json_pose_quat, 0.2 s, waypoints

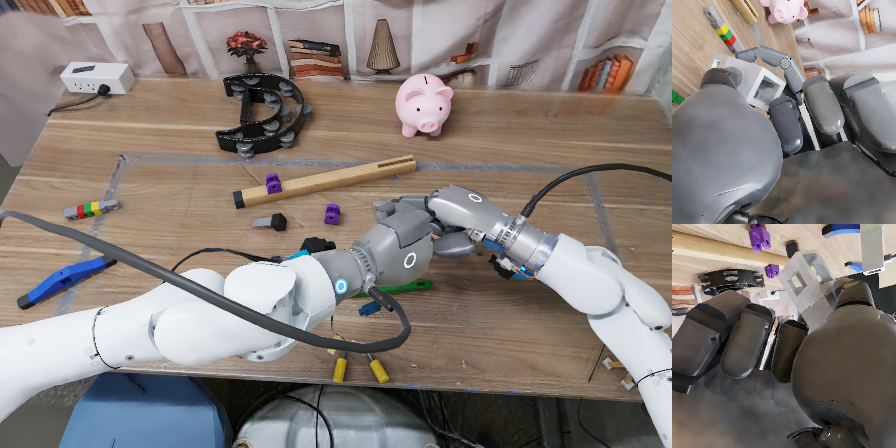R 484 -87 160, -4 75 -66, -87 -35 -35, 31, tips -38 -145 234, -37 -186 234, -9 -140 134, 11 -142 126, 27 -153 114. L 466 -79 200, 80 6 -60, 27 -93 26, 30, tips -40 149 227, -40 189 228, -13 148 138, 9 151 137, 24 157 119. Camera 111 -3 786, 53 2 -85, 3 -100 0
{"right": {"position": [0.484, -0.087, 0.160], "rotation": [0.349, -0.790, 0.452, 0.222], "gripper": 0.031, "thumb": [-0.038, -0.145, 0.234], "index": [-0.037, -0.186, 0.234], "middle": [-0.009, -0.140, 0.134], "ring": [0.011, -0.142, 0.126], "little": [0.027, -0.153, 0.114]}, "left": {"position": [0.466, -0.079, 0.200], "rotation": [0.057, 0.876, 0.182, 0.442], "gripper": 0.030, "thumb": [-0.040, 0.149, 0.227], "index": [-0.040, 0.189, 0.228], "middle": [-0.013, 0.148, 0.138], "ring": [0.009, 0.151, 0.137], "little": [0.024, 0.157, 0.119]}}

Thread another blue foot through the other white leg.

{"right": {"gripper": 0.000}, "left": {"position": [0.465, -0.080, 0.200], "rotation": [0.057, 0.877, 0.181, 0.441], "gripper": 0.045, "thumb": [-0.043, 0.144, 0.229], "index": [-0.042, 0.194, 0.229]}}
